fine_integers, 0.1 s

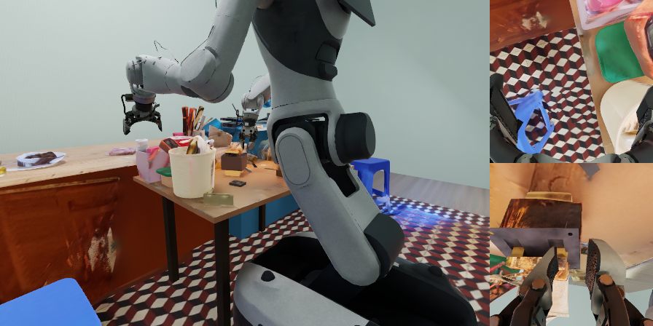R 345 -130 126, -7 29 -96, -92 -40 -5, 28. L 454 345 242, 52 -16 -84, -28 -96 0, 121. Camera -515 811 352, 66 -71 -23, -74 -68 0
34451,-12986,12577,-24458,15929,3185,2795,45375,34519,24188,29066,-4138,8549,12060

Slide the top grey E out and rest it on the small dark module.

34136,-12135,12590,-24475,15893,3222,2712,45375,34519,24188,29066,-4138,8549,12060
